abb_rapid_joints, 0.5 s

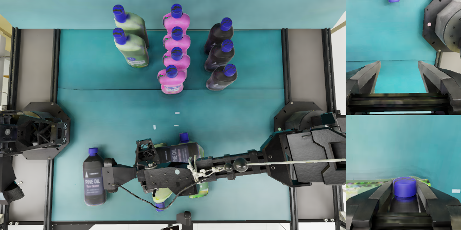R joints 12 38 -21 -4 61 4, -99 91 55, 4 23 -97, 99 15 7, 28. L joints -1 -37 32 0 95 90, -4 294 242, 0 0 -100, 2 100 0, 55. Camera -2 3 701, 8 -1 -100, 0 -100 1
T_ROB_R: MoveAbsJ [12.4,38.1,-21.0,-4.4,60.6,4.0], vmax, fine, tool0;
T_ROB_R: g_MoveTo 27.7;
T_ROB_L: MoveAbsJ [-0.8,-36.6,31.7,0.2,94.7,90.5], vmax, fine, tool0;
T_ROB_L: g_MoveTo 55.1;

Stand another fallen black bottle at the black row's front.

T_ROB_R: MoveAbsJ [12.4,27.1,-18.2,-4.1,70.1,5.5], vmax, fine, tool0;
T_ROB_R: g_MoveTo 0.0;
T_ROB_L: g_MoveTo 55.4;
